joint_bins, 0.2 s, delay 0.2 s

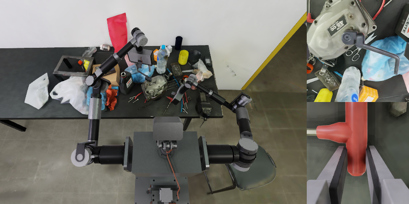R joints -31 72 28 -88 59 89 -3, 510 -112 27, 13 22 -97, 88 -48 1, 14. L joints -17 92 -19 -54 -96 113 137, 563 125 371, -1 -6 -100, 29 95 -6, 82. Camera -150 41 1261, 46 2 -89, 0 -100 -2

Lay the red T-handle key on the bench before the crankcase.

128 130 128 124 125 132 141 0 128 128 128 128 128 128 128 255
